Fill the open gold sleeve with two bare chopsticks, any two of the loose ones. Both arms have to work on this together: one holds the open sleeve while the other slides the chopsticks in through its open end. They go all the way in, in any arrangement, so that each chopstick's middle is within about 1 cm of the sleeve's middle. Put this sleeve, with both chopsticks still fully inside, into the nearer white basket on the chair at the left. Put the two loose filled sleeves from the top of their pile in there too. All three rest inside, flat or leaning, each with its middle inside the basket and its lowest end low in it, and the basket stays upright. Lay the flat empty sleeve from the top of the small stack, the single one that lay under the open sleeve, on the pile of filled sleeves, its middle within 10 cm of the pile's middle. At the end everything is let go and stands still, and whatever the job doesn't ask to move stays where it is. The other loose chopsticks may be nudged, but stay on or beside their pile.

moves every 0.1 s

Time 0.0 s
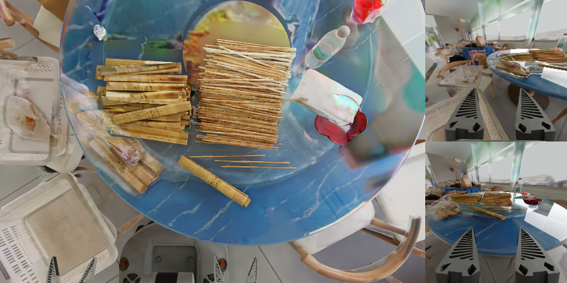C586 R522725172502535594600498498119e499675011 L391725172501537593600503497119e385670010

R501499507500497501500 L506499504502502503500
R502498514500495501500 L511498507503503507500
R504493533501489503490 L525495517507507515488
R506490548502484504490 L538492525511510522488
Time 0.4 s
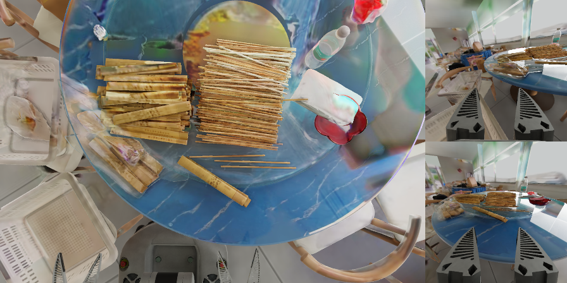C586 R523725177494536593600500506114e503685016 L395724175502533594599514493113e382673012

R506486561501480504484 L550489532514514528483
R506484568499477503489 L556487536515515531489
R501483564493477496485 L558486538516516532482
R499485556488478490491 L555487538516515532488
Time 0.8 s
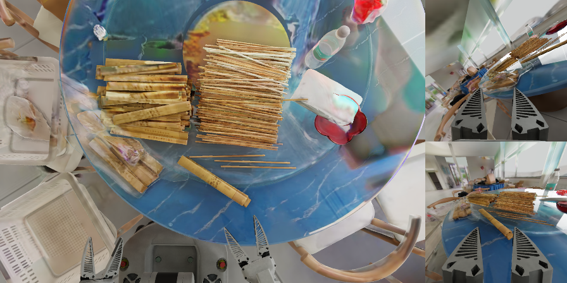C586 R524722202463543582592505539090e538710057 L420720190513514598576562481084e371693031

R496486542485480485489 L555488539516515532482
R495488533483483482494 L554488539516515533489
R496488525484486481492e560437593 L554488539516515533483
R501485522486489482495e547425581 L554487539516515532489
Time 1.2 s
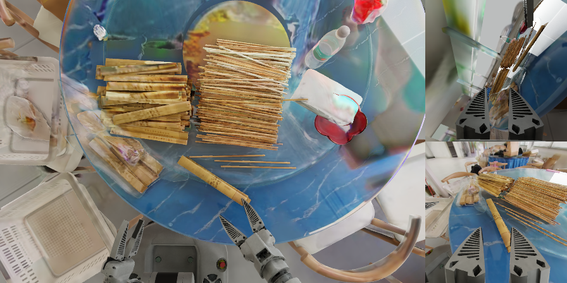C586 R517723211456571556579501561078e566694096 L444716204530503595536592486060e366708054

R506486519489493484495 L549488536515513530485
R510481519493496486500 L545487533514512527491
R508480517496497489500 L532490523510509518493
R508478519498498491500 L520492516506506511500
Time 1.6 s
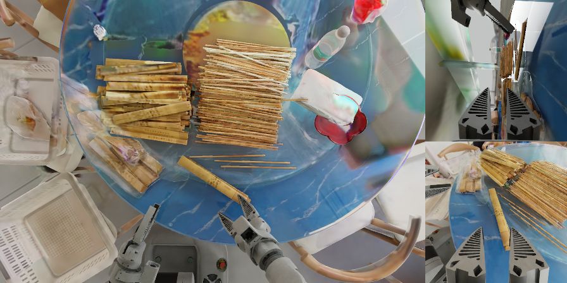C586 R517725213465585539573499568075e575672115 L459713214544500590504600499046e364713074

R504479517498498493500 L510498507503503506500
R503476517499498494500 L504499502
R501477517500497494495 L502501499
R499479516499497494495
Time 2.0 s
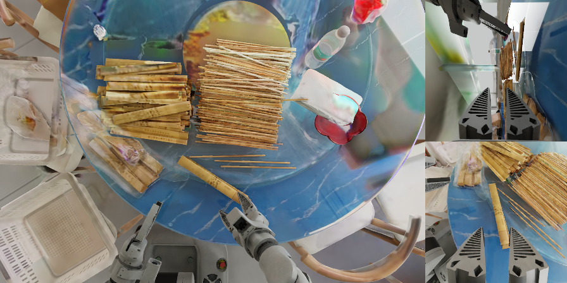C586 R518724214472591531570497571071e574658125 L460712216545499589500600500046e363713077

R496481515497496494500
R494478517497496493500
R492477520494494490494
R488479518491491487494
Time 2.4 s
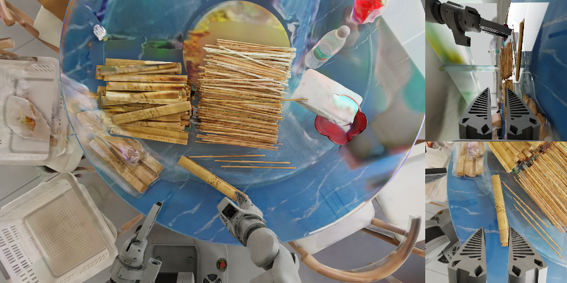C586 R517724216482597516565499576065e567643138 L461712215545499589500600501046e363713077

R487475524492490486494
R485485516489491486500
R488489513492493490500e453463530
R489490512496495493500e465471518
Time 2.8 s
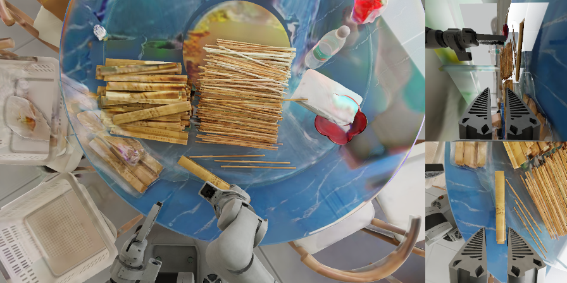C586 R514720220498600501556501583061e550629153 L461712215545499589500600501046e363713077

R493490509499497497500
R495494504
R499498501
hold
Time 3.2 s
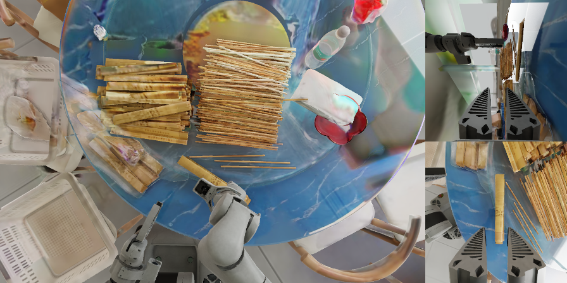C586 R512719222499600500555500584061e546626155 L461712215545499589500600501046e363713077

hold
R503505499
R506511498
R512526496500501500495
R516536494500501500495
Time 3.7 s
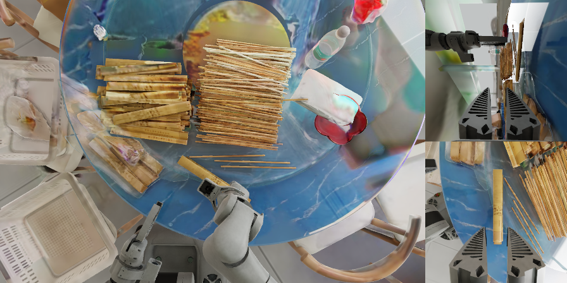C586 R516724222500600501555499583058e548628154 L461712215545499589500600501046e363713077

R514535493499501500494e510512496
R510530495499501501494e506507497
R506521500500500500494
R503517500
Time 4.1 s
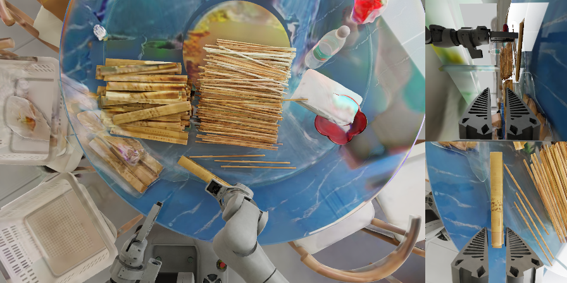C586 R520735220499600501556500583050e551632153 L461712215545499589500600501046e363713077

R501517498
R500516499
R499510500500500501495
R498505499500500501495e500498500
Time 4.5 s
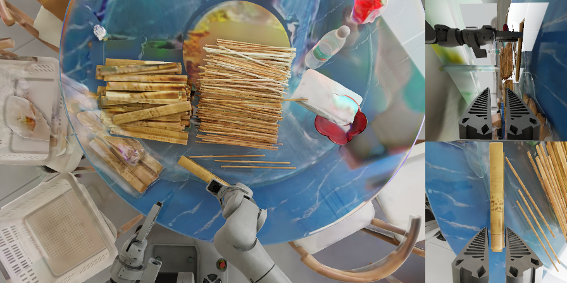C586 R520740220499600500556501583046e551635153 L461712215545499589500600501046e363713077

R499502500500500500494e499496500
R500498503501500500494
R500499502501500500494
R500499501500500500494
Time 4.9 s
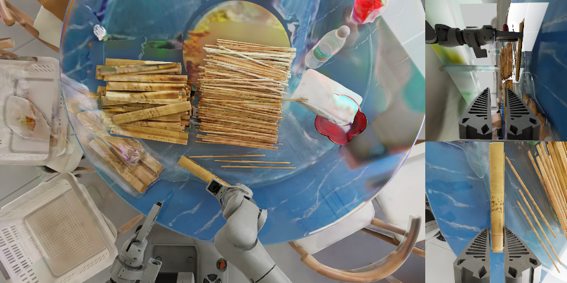C586 R520740220499600500556500583037e551634153 L461712215545499589500600501046e363713077

R500500500500500500494
R500500500500500500494
R501500500500500500494
R500500500500500500494
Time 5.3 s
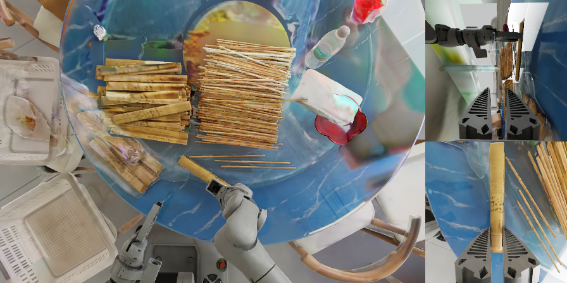C586 R520740220499600500556500583032e551634153 L461712215545499589500600501046e363713077

R500500500500500500495
R500500500500500500495
R500500500500500500507
hold
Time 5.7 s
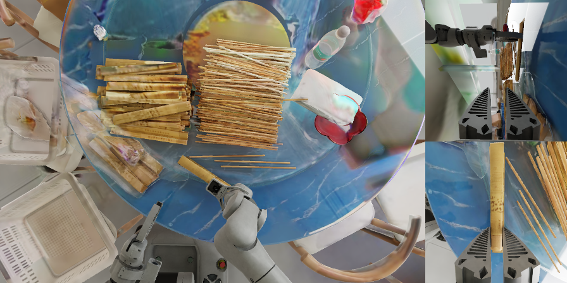C586 R520740220499600500556500583032e551634153 L461712215545499589500600501046e363713077

hold
hold
R500493500500500500509
R500486500
R495472500500499500500
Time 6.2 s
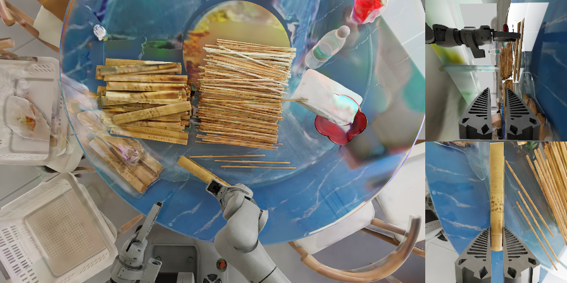C586 R520737220498600500556501583032e551632153 L461712215545499589500600501046e363713077

R492462501500498499500
R477465503501493499500
R465472504501488500500
R456479504500486500500e475480509
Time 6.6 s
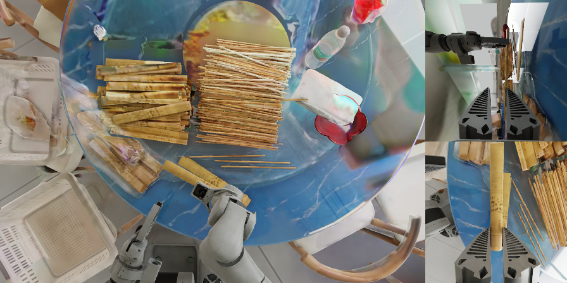C586 R509724220499600500546501589032e545624155 L461712215545499589500600501046e363713077

R455481505500486499500e471482510
R454482505501486500500
R456483504501486500500
R467487503501489500500
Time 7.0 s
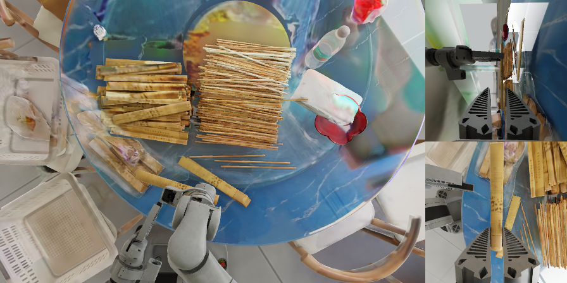C586 R492717222499600500529501596032e536619158 L461712215545499589500600501046e363713077

R477491503501493500500
R489496502500497500500
R495498501
hold
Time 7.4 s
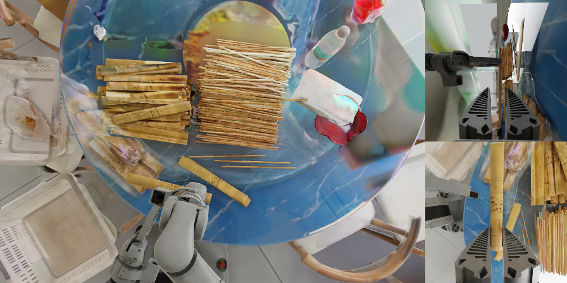C586 R488716222499600500525500597032e532618159 L461712215545499589500600501046e363713077

hold
hold
L502501505
L504502510
L510504520500500500495
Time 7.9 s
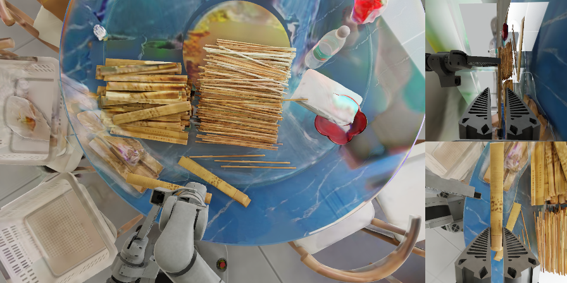C586 R488716222499600500525500597032e532618159 L462713217545499589500600501046e364714079

L514506528500500500495
L513503528500500499492
L511500525500500499492
L509500518500500499492
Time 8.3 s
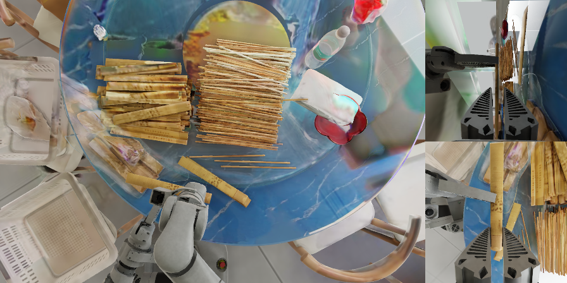C586 R488716222499600500525500597032e532618159 L467715228545499589500600501032e370717088

L507499514500500499493
L504499507499500499492
L502499503499500500492
L501500500499500500492
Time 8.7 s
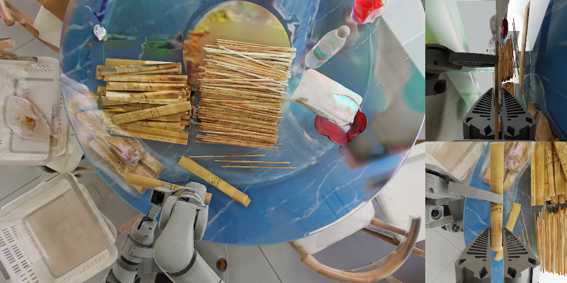C586 R488716222499600500525500597032e532618159 L468715230545500589499600500020e372717091

L501498500500500499492
L500499500500500499492
L500500500500500499494
L500501500500500500495
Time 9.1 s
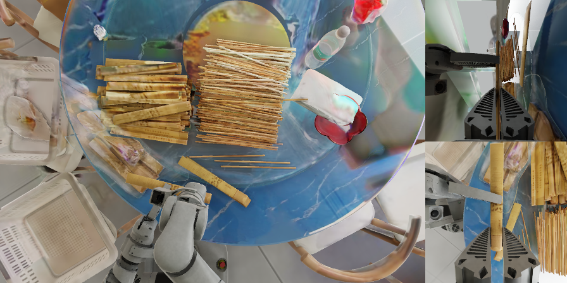C586 R488716222499600500525500597032e532618159 L468715230545499589500600501011e372717091

L500501500500500500495
L500500500500500500495
L500500500500500500506
hold
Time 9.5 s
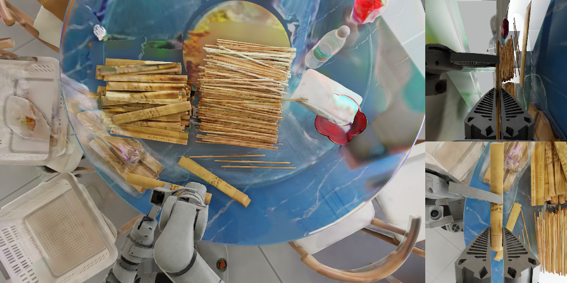C586 R488716222499600500525500597032e532618159 L468715230545499589500600501011e372717091

hold
hold
R500499501500500500518
R500499501500500500518
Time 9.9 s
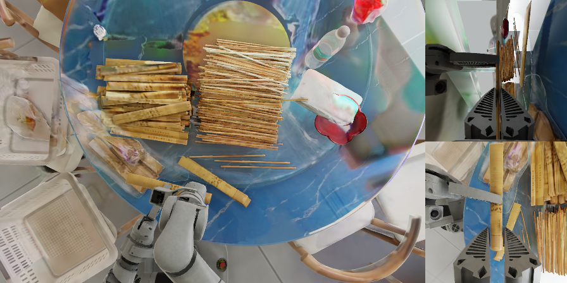C586 R488716223499600500525500597043e532618159 L468715230545499589500600501011e372717091

R500500500500500500511
hold
R503494499
R506488499
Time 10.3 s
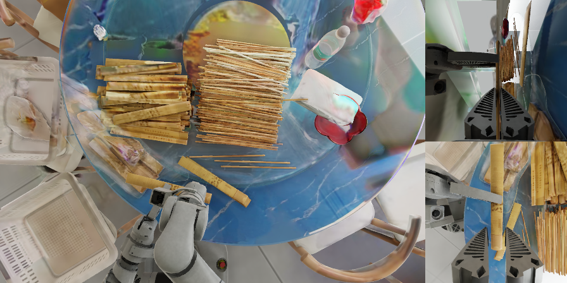C586 R488715222499600500525501597048e533617158 L468715230545499589500600501011e372717091

R518482505501499500496
R529480511502498499500
R541495521502496500492e518494491
R549511528503494500492
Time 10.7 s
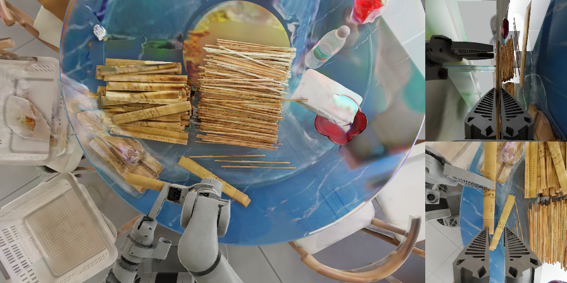C586 R502712228500600502520498598040e538615156 L468715230545499589500600501011e372717091

R551517531504493500492
R550521529503494500492
R551524528502494500492
R552525527502494500492
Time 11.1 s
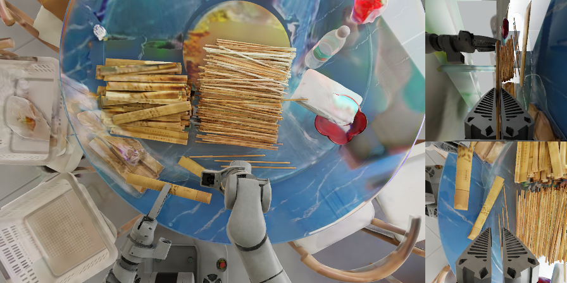C586 R522719241500600507510493599027e544623155 L468715230545499589500600501011e372717091

R549524525502495500492
R547524524502495500492
R535527516501496500492
R522530509500498500492
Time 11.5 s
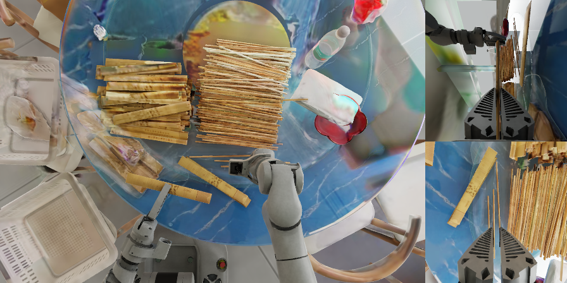C586 R538728249499600510504490599015e546634156 L468715230545499589500600501011e372717091

R509525503500499500493
R502521501500499500494
R500511500500500500495
R500504500500500500495
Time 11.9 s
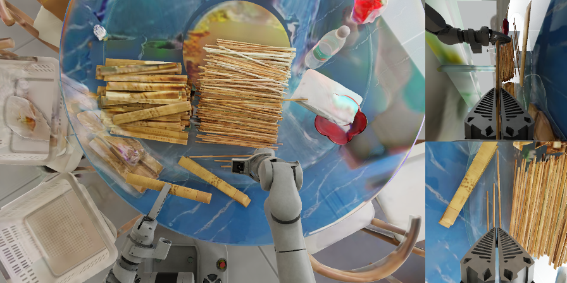C586 R539735250499600509503491600001e545639157 L468715230545499589500600501011e372717091

hold
hold
hold
R502506503
R504511505
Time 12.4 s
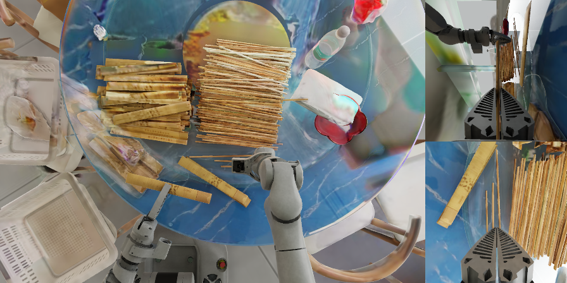C586 R540736251499599510503490599000e544640157 L468715230545499589500600501011e372717091

R506515504
R505517503
R503514499
R500510496e505496498
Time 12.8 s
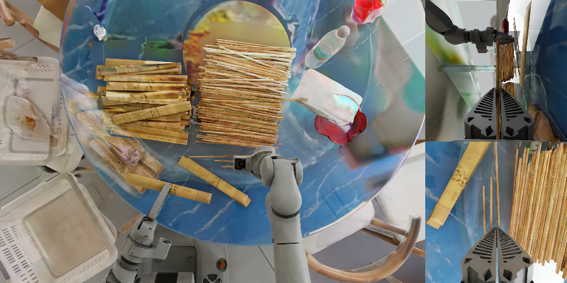C586 R541742251499600510503490599000e543644158 L468715230545499589500600501011e372717091

R501505493e512487495
R500500492
R500500488
R500500485
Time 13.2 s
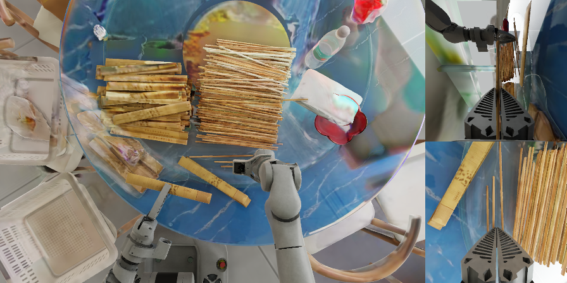C586 R541742249499599511503489599000e546640156 L468715230545499589500600501011e372717091

R501500486
R502500487
R500500500500500500500
R500500500
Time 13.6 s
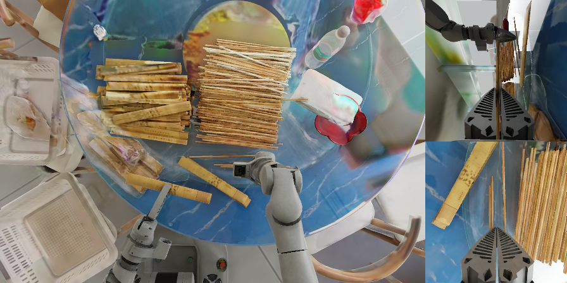C586 R541742248499599511503489599000e548638155 L468715230545499589500600501011e372717091

R498503499
R500501497
R501500498
R501500498
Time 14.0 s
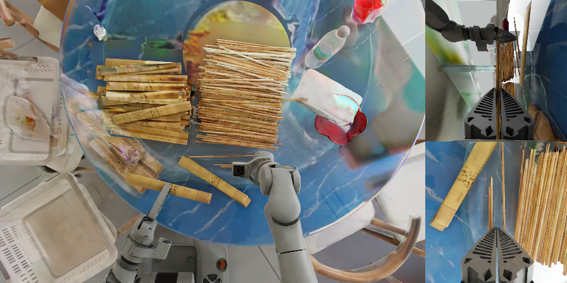C586 R540742248499599512502488599000e548638155 L468715230545499589500600501011e372717091

R501500498
R501500498
R501500498
R501501498
R501494499
R502487500
R511480494496500500517
R520477487492500500517
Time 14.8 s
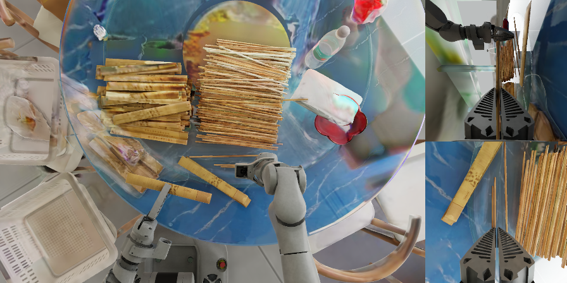C586 R542738245499600508502492600004e548637155 L468715230545499589500600501011e372717091

R517491491494500500514
R508506496497500500505
R502508497
R499503500
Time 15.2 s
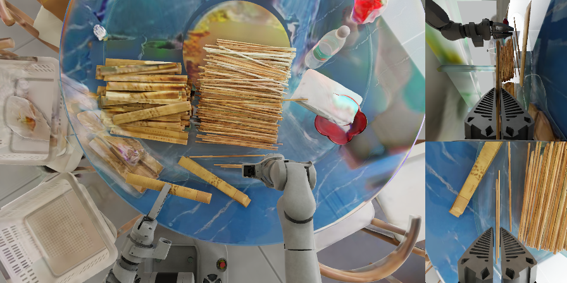C586 R547737242499600501503499600017e546640156 L468715230545499589500600501011e372717091

hold
hold
hold
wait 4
R500504500
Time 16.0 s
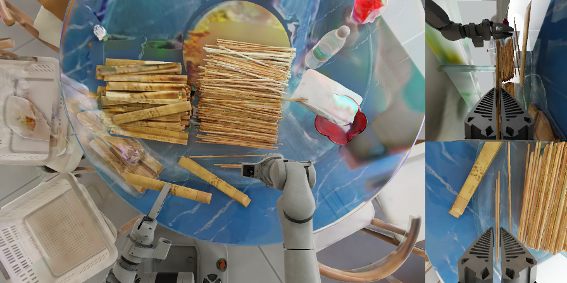C586 R547737243499600501503499600017e545641157 L468715230545499589500600501011e372717091

R499507501
R499509502
R499509502
R499506502
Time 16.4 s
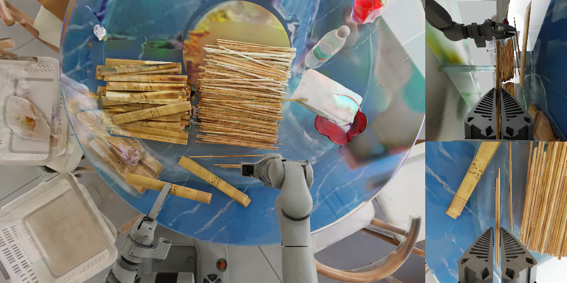C586 R546740243499600501503499600017e545643157 L468715230545499589500600501011e372717091

R499502501
R499502501
R500503501
R501503502
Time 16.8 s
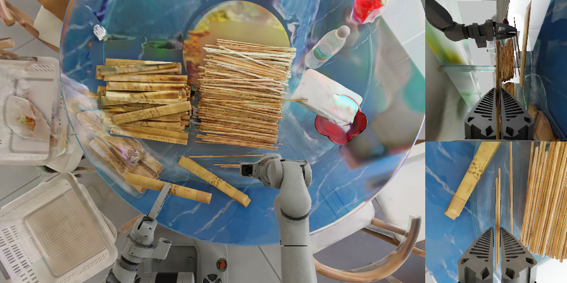C586 R546741243499600501502499600017e545644157 L468715230545499589500600501011e372717091

R501505501
R500503501
R500501501
R500501501
R499501501
R499501501
R500501501
R499501501
R499501501
R500501501
R499501501
R499501501
R500501501
R499501501
R499500501
R500499502
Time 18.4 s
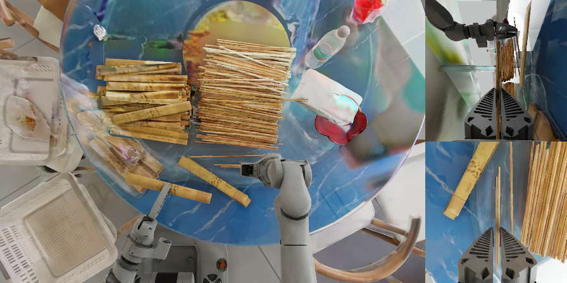C586 R546742243499600501503499600018e544644157 L468715230545499589500600501011e372717091

hold
hold
R499500500500500500495
R499500500500500500495
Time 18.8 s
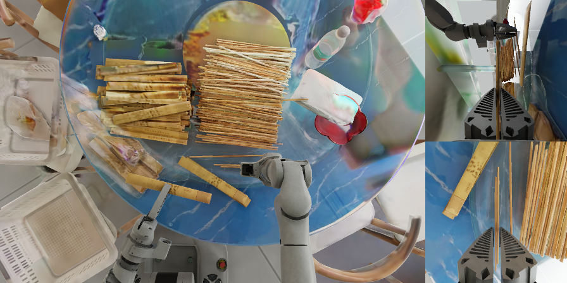C586 R546742243499600501502499600015e544644157 L468715230545499589500600501011e372717091

R499501500
R500502500e500495500
Re500495500
R500500500
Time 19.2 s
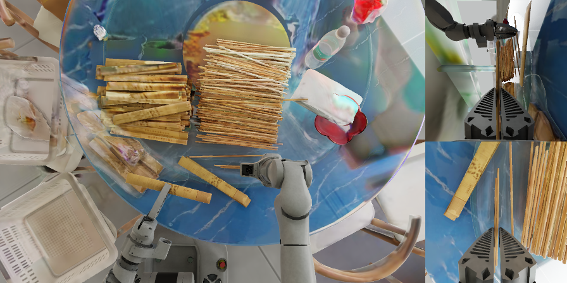C586 R546742242498600501503499600013e544644157 L468715230545499589500600501011e372717091

R500500500500500500500
hold
hold
hold
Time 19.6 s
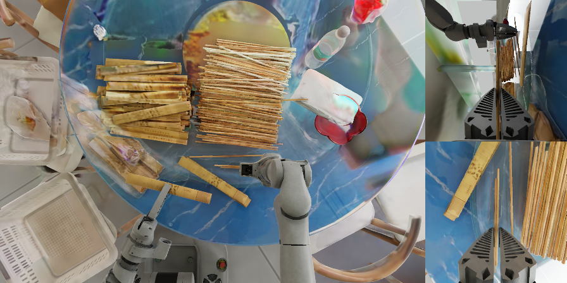C586 R546742243498600501503499600013e544643157 L468715230545499589500600501011e372717091

hold
hold
hold
hold
hold
hold
hold
R500501500500500500495
R500501500500500500495
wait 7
R500493500
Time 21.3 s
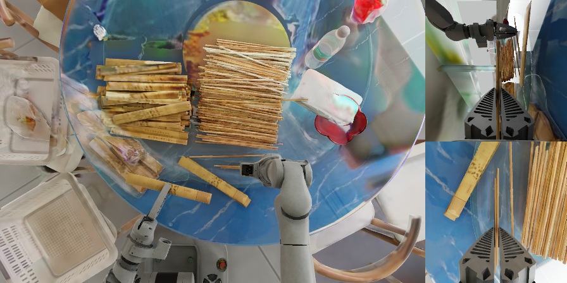C586 R546742242498600501503499600009e544643157 L468715230545499589500600501011e372717091

R500486500
R502471497
R504460494500502500500
R509459481501505500500
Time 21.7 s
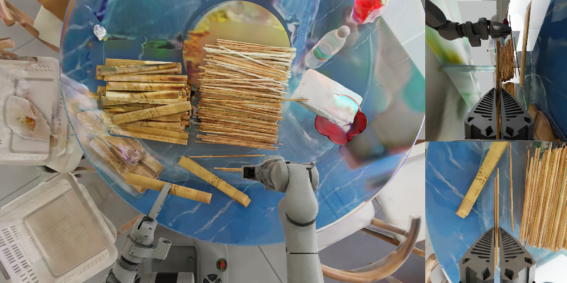C586 R546734240497600500504500600009e547637156 L468715230545499589500600501011e372717091

R513463468501508500500
R515463456501510500500
R516463452502512500500
R509468458502510501500
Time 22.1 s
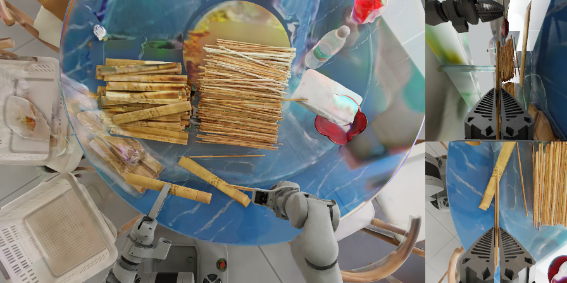C586 R552721220498600499519501598009e562617139 L468715230545499589500600501011e372717091

R503473465502508501500
R492482474502504500500
R483488481502502500500
R482493487
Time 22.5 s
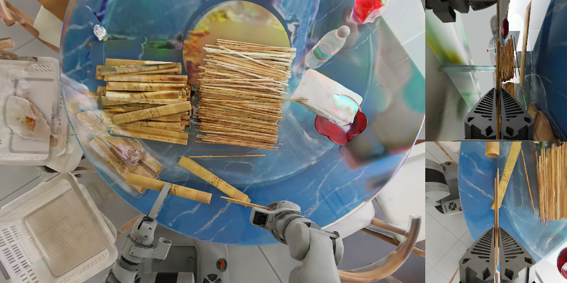C586 R548716209498600501524500597009e567610130 L468715230545499589500600501011e372717091

R486496492
R490497498
R492497502
R496497503
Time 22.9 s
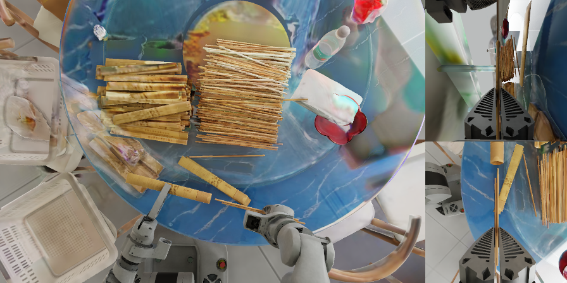C586 R544716208498600501524500597009e567609129 L468715230545499589500600501011e372717091

R498499501
R499499501
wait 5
R498500500
R496501500500500501500
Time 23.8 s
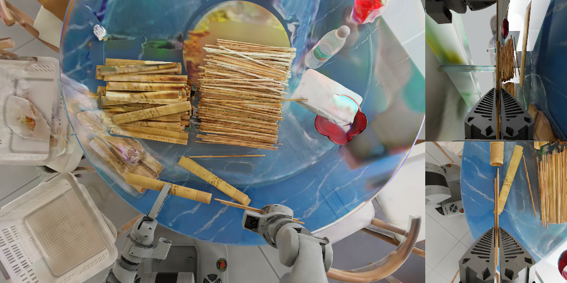C586 R544715208498600501524499597009e566609130 L468715230545499589500600501011e372717091

R496502500
R496503500
R497502500
R499502499
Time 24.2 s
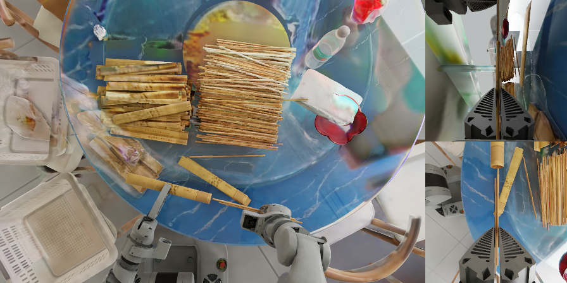C586 R542716208497600501524499597009e566609130 L468715230545499589500600501011e372717091

R498501500
R496501500
R494501501
R494501501
